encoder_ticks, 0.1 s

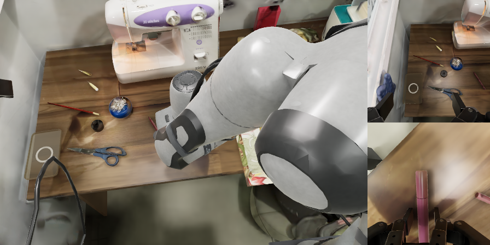R joints 52 22 -13 -141 15 161 -116, 382 -24 12, 0 0 -100, 63 77 0, 36. L joints 5 -64 6 -161 2 127 7, 353 365 417, 51 1 -86, 1 -100 0, 88. Camera 2 5 873, 48 -2 -88, -9 -99 -3
2635,2298,1902,448,2214,3885,732,36,2108,1322,2117,218,2072,3493,2126,88

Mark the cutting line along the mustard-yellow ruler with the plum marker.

2640,2296,1898,449,2207,3881,736,35,2108,1322,2117,218,2072,3493,2126,88
